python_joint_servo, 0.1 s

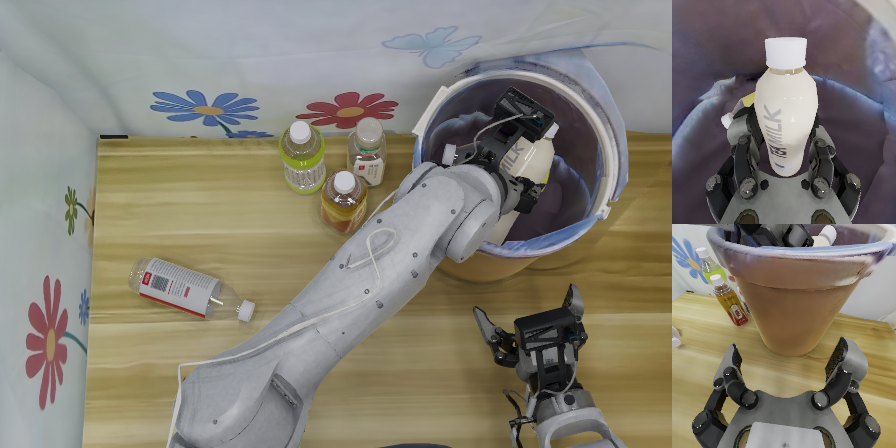R joints -127 -79 98 -135 -78 -4 15, 353 -256 189, 96 11 -27, 11 -99 1, 121. L joints 15 -116 -29 -34 35 6 -49, 513 -275 202, 35 -55 -76, -71 -68 16, 60. Camera 207 8 1283, 24 -3 -97, -12 -99 0
right.servo_j([-2.225, -1.384, 1.703, -2.359, -1.368, -0.068, 0.259])
right.gripper.move(0.121)
left.servo_j([0.268, -2.026, -0.502, -0.594, 0.614, 0.109, -0.856])
left.gripper.move(0.060)

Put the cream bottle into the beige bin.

left.servo_j([0.268, -2.036, -0.498, -0.579, 0.618, 0.106, -0.841])
left.gripper.move(0.080)
